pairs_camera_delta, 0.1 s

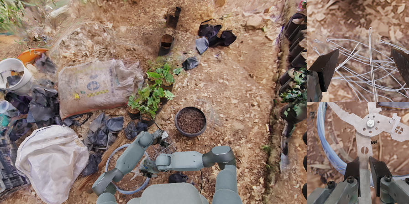R -71 519 1353, -44 53 73, 9 -78 62, 14. L 103 293 1433, 53 20 82, 48 73 -48, 69. Camera 1529, -2 -48 -88

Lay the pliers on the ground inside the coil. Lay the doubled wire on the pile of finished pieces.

R: position x=-26 y=+7 z=+14 rotation rx=+0.2 ry=-3.9 rz=-8.0 grip=-14 | L: position x=-18 y=-23 z=-9 rotation rx=+1.8 ry=+1.2 rz=-1.2 grip=+7
